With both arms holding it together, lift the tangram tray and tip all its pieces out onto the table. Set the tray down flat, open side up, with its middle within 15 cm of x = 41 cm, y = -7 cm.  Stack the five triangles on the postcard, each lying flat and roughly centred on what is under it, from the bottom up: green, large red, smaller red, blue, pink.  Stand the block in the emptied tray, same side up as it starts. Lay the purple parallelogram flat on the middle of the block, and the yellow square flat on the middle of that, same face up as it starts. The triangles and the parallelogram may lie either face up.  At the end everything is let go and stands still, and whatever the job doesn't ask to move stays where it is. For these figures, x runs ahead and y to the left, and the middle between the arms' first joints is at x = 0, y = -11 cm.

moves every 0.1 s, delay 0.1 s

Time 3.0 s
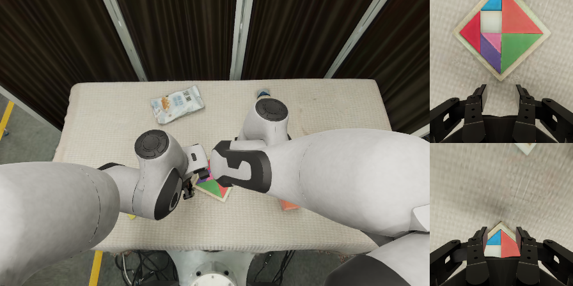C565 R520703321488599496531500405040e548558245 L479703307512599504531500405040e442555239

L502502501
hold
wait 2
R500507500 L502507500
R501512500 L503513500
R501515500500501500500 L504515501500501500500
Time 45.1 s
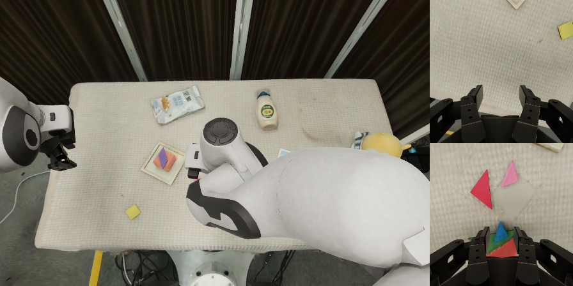C565 R504702309500600499511501599034e546556240 L398675320500600500528500404051e429550224

R502503500
hold
hold
hold
R500508501500498500500
R501514501500497500500
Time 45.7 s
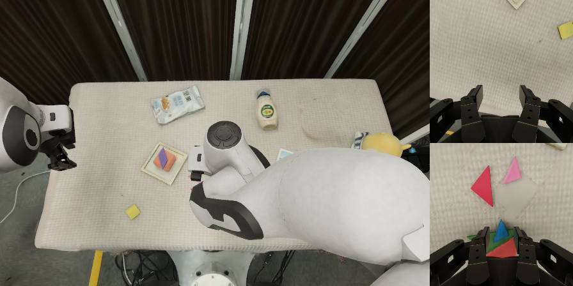C565 R504703308500600500508500600034e546557242 L398675320500600500528500404051e429550224

R502517501500497500500
R501511502
R499506501
R499506501
R500509501
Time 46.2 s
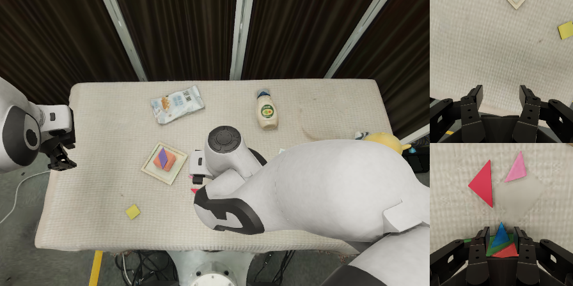C565 R505708308500600500505500600034e545559246 L398675320500600500528500404051e429550224

R500507502
R499505501
R499504501
R500504501
R500504501
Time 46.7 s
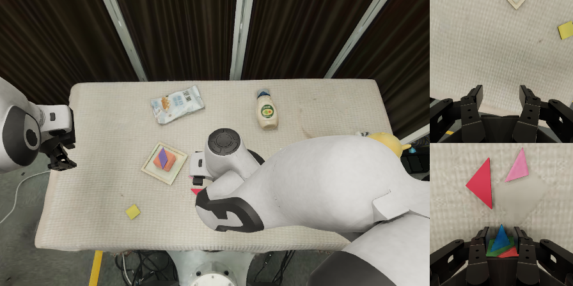C565 R505711308500600500505500600034e545560248 L398675320500600500528500404051e429550224

R500502501500499500466
R499501501500499500466
R500502500500500500469
R500502499499500500479
R500502499499500500483
